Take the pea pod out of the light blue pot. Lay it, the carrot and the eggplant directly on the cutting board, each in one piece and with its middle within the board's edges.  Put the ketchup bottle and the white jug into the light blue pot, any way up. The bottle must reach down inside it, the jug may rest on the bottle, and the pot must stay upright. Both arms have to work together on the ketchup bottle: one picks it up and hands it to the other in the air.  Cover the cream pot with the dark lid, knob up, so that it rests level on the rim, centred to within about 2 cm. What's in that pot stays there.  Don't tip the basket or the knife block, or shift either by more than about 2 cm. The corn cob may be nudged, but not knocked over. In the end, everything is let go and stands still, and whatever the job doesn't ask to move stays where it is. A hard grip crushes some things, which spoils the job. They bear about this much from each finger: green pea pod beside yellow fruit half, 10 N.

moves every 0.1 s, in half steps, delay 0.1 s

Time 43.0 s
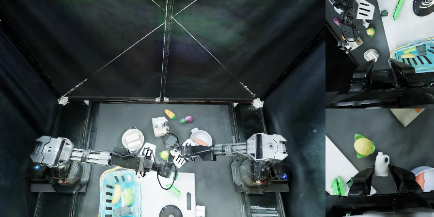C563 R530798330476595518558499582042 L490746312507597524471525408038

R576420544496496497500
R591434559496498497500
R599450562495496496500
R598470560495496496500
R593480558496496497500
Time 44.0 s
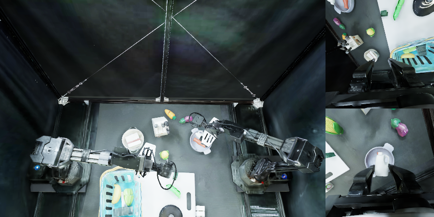C563 R563780351479597513551499586042 L490746312507597524471525408038

R503510501
R500508500
R500508500
R500508500
R500506500
R502506499
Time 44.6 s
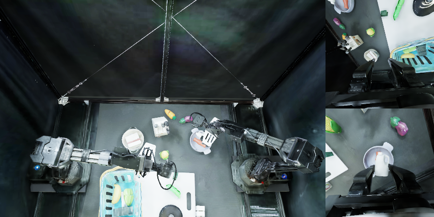C563 R564781351479597513550500586042 L490746312507597524471525408038

R499504498
hold
hold
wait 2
R498504501499500498500
R501512502
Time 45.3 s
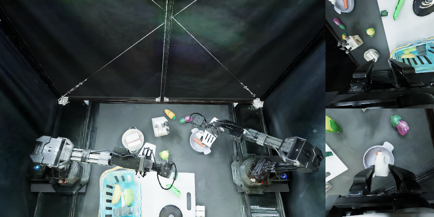C563 R564782351479597512550500586042 L490746312507597524471525408038

R499514503499502498500
R500510504
R501512502
R503514501
R503518501499502498500
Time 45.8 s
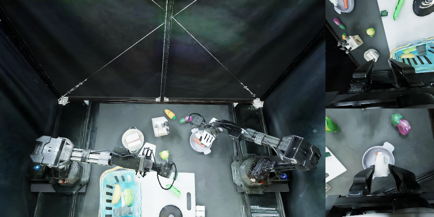C563 R564784351480597512550500586042 L490746312507597524471525408038

R504516500
R504516498
R504516500
R502518499
R503514501
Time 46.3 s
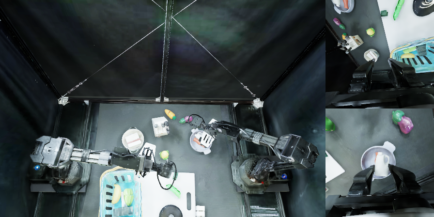C563 R564787351481597512551500586042 L490746312507597524471525408038

R502514499
R504516498
R502518499
R502516499
R504510498
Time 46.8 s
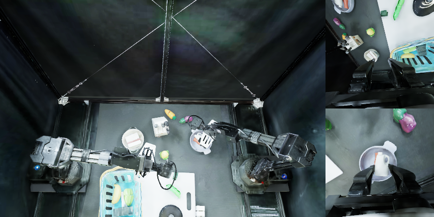C563 R564790351481597512551500586042 L490746312507597524471525408038

R502504499
R504502498
hold
R502500499499500498514 L507506492500500500509
R502500499499500498513 L511512481498500501509
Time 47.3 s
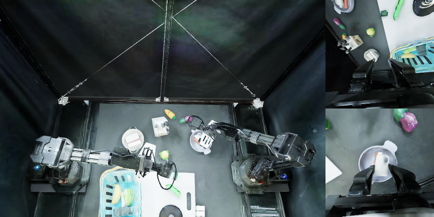C563 R564791351481597512551500586044 L490746312507597524471525408040

R502500499500500500509 L524526459496498502505
L536538439495498503500
R500492500 L551552411490500503500
R500484500 L557560397488500504500
R499474503 L564566384486500503500
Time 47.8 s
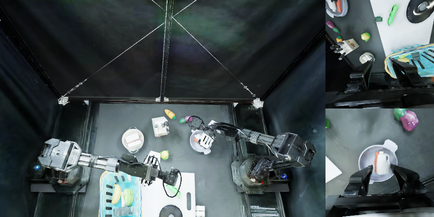C563 R564791351482598511551500586054 L496753302505598520472521406046

R497466504 L566570379486500503500
R495456507 L567572376486498503500
R495448507501498502500 L567572376486498503500
R495452512501496502500 L564566380486498503500
R496456513501494502500 L562562383486498503500
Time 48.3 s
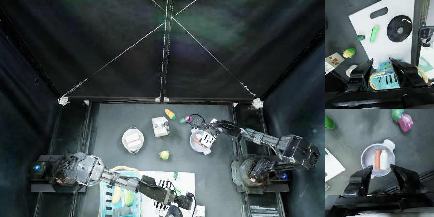C563 R565785351482598510550500586054 L510768278502599510474511404046

R497462515501492502500 L552556395487500502500
R498464519500490500500 L545554408487500502500
R498464519500490500500 L530550431489500501500
R497460521500490500500 L522548451491498500500
R496466518501492502500 L513536469493498499500
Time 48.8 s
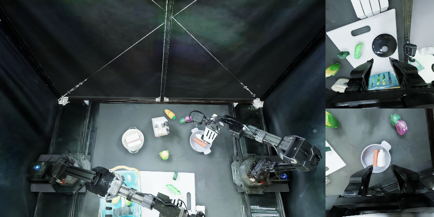C563 R566778353483598508544501590054 L520782260499600502475502403046

R497472515503494501500 L507528478
R494480510 L504512487
R494484505 L499506489
R494486505 L495504491
R492488506 L494504492
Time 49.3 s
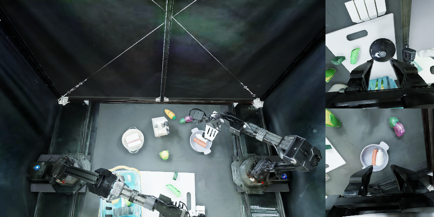C563 R566776355484598507542500591054 L522786258501600500476500403046

R492488506 L493504490
R494488505 L494504492
R496492505 L496500493
R496494502 L499498494
R498496501 L498500496
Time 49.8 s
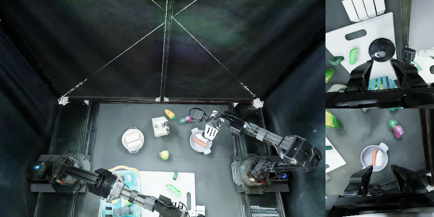C563 R566775355483598508541500591054 L521786257500600500476500403046

hold
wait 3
L499512498
L497526495
L497538495
L496544497
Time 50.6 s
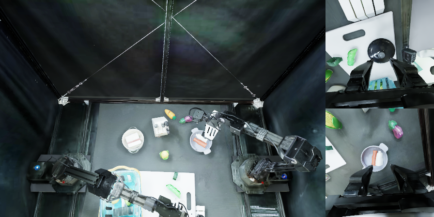C563 R566774356483598508541500591054 L521788257500600500476500403046

L500540500
L499536503
L499526503
L499514503
L499506503
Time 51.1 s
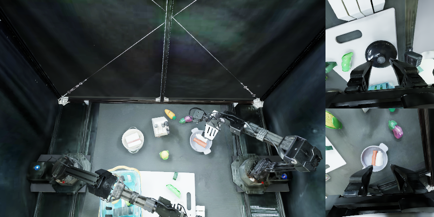C563 R566774356483598508541500591054 L521796256501600499475500403046

L499504503
L499504503
hold
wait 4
L498500501500500500463
L498500501500500500463
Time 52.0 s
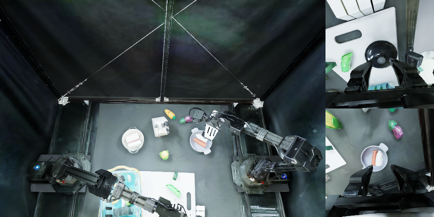C563 R566774356483598508541500591054 L521797256500600500475500403040

L500498500500500500476
L502496499500500500484
L503496501500500500484
L502498499499500498484
L504498498
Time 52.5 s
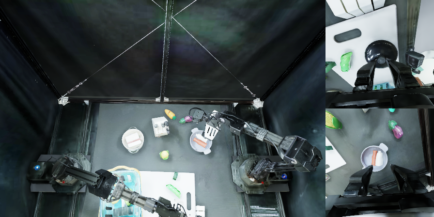C563 R566774356483598508541500591054 L520797256499600500475500403026

hold
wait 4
L498484501
L498468505
L491450518
L489434530
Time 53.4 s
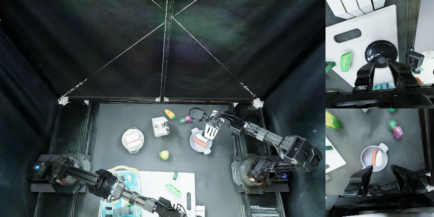C563 R566774356483598508541500591054 L520796257499600500475500403026

L475432562499502498490
L464442592
L454454626499502498490
L446464644
L441472653
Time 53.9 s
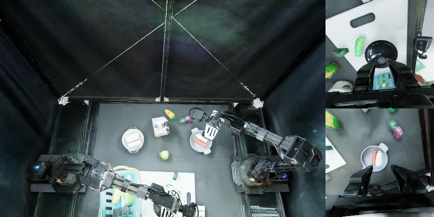C563 R566774356483598508541500591054 L512786272499600500473500404026

L441478653
L443482652499502498490
L442482655
L437480649
L430482641501500502490
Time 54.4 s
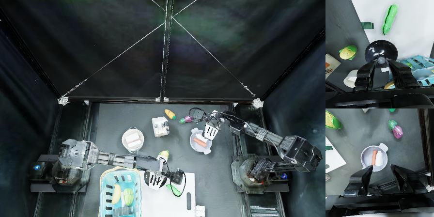C563 R566774356483598508541500591054 L500782306500600499472499404026

L416480626501502502490
L404478616
L393476604500502500490
L388478597500504500490
L395486580
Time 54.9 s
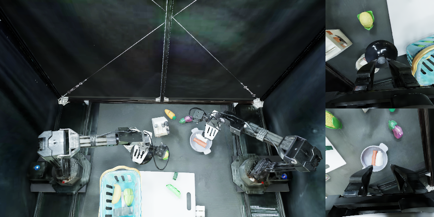C563 R566774356483598508541500591054 L481776332501600499469500405026

L407490568
L428500552497502504490
L445508546
L470518533
L489524522
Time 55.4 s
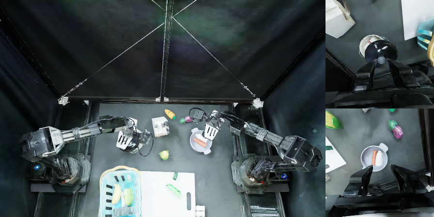C563 R566774356483598508541500591054 L465774345502600500468500405026

L496522511
L496520505498502505490
L494518501496502506490
L496516500496502506490
L495516498496502506490
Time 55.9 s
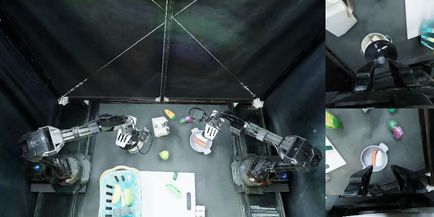C563 R566774356483598508541500591054 L465775348503600500467501405026

L496516500496500506490
L496512500
L496508502
L498504501
hold
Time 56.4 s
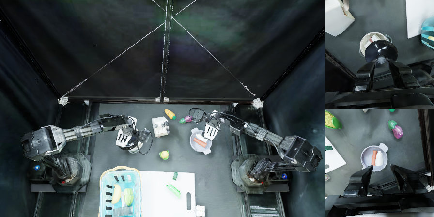C563 R566774356483598508541500591054 L464777348500600499467499406026

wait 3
L505500502
L512500505
L516500505
L521496510
L521496510
L521498510
